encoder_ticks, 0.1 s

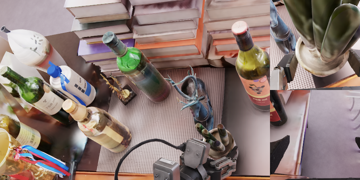R joints -93 72 28 113 13 -27 1, 409 -226 151, 78 9 -62, 14 -99 4, 100. L joints 71 -69 17 -99 -31 20 -37, 391 24 77, 72 -15 -68, -21 -98 0, 68. Camera 155 -212 859, 37 50 -78, 22 -87 -45
987,2869,2371,3339,2201,1744,2060,100,2856,1262,2242,917,1696,2280,1624,68

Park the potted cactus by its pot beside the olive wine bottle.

987,2869,2371,3339,2201,1744,2060,100,2765,1234,2276,972,1710,2328,1713,27
